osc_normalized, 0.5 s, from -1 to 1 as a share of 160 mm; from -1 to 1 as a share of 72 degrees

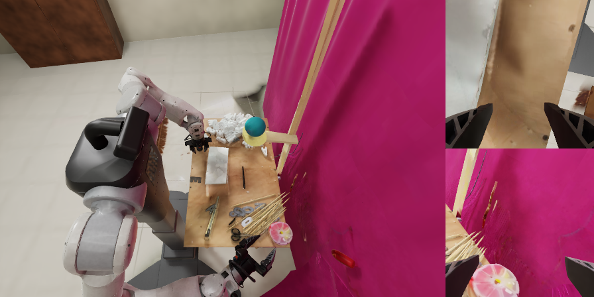R 425 -146 175, 77 62 -15, 61 -65 45, 80. L 132 390 54, -1 -1 -100, -98 -18 1, 49. Camera 256 -292 1060, 1 57 -82, 100 -2 0

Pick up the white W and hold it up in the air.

[-0.114, 0.171, 0.019, -0.099, -0.229, 0.286, -1.00, 0.083, 0.727, 0.027, 0.001, -0.007, 0.137, -0.19]
